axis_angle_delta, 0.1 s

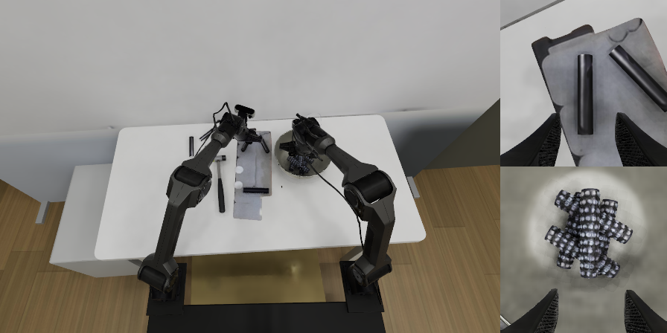R 403 -159 131, 22 -11 -97, -18 -98 7, 45. L 524 48 81, 38 -17 -91, -41 -91 0, 44. Camera -131 38 1007, 49 -1 -87, -3 -100 -1

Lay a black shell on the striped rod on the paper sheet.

right position: 0.4 -0.1 -0.8; rotation: 0.30 -0.56 -0.77 0.9; gripper: 4.6
left position: 0.1 0.1 -0.1; rotation: 0.21 0.37 0.91 0.2; gripper: 4.5
